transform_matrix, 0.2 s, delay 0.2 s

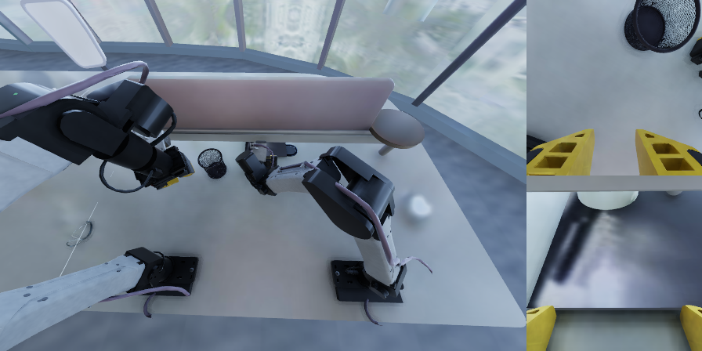R 425 29 12, 85 2 -52, 3 -100 0, 93. L 233 230 206, 21 0 -98, 50 -86 10, 29. Camera 57 1 560, 45 1 -89, 2 -100 0
right matrix: 0.521 0.028 0.853 0.425 0.016 -1.000 0.023 0.029 0.853 0.001 -0.522 0.012; gripper: 0.093
left matrix: 0.844 0.496 0.205 0.233 0.507 -0.862 0.001 0.230 0.178 0.103 -0.979 0.206; gripper: 0.029

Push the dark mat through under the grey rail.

right matrix: 0.539 -0.001 0.842 0.405 0.008 -1.000 -0.006 0.014 0.842 0.010 -0.539 0.031; gripper: 0.094
left matrix: 0.844 0.496 0.205 0.233 0.506 -0.862 0.003 0.230 0.178 0.101 -0.979 0.206; gripper: 0.030
